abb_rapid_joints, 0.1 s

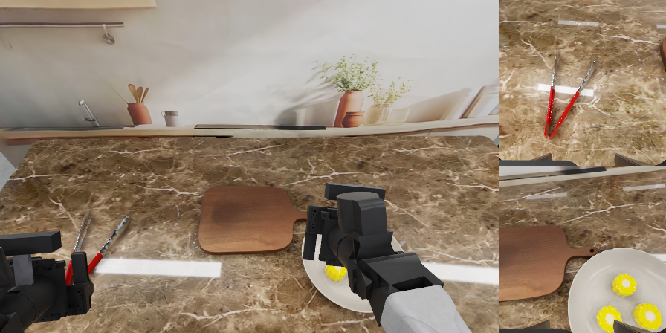R joints 10 83 65 -24 7 11, 385 -167 150, 74 1 -68, -5 -100 -7, 74. L joints 25 67 50 -27 12 14, 295 327 137, 73 10 -68, 11 -99 -3, 73. Camera 91 -7 706, 68 0 -73, 1 -100 0
T_ROB_R: MoveAbsJ [9.7,83.3,64.5,-24.3,6.8,11.4], vmax, fine, tool0;
T_ROB_R: g_MoveTo 74.0;
T_ROB_L: MoveAbsJ [24.7,66.9,50.2,-27.5,12.3,13.6], vmax, fine, tool0;
T_ROB_L: g_MoveTo 73.4;

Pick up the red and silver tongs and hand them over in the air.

T_ROB_R: MoveAbsJ [17.1,90.6,79.3,-48.9,13.2,22.9], vmax, fine, tool0;
T_ROB_L: MoveAbsJ [38.3,69.7,41.9,-13.2,25.5,28.8], vmax, fine, tool0;
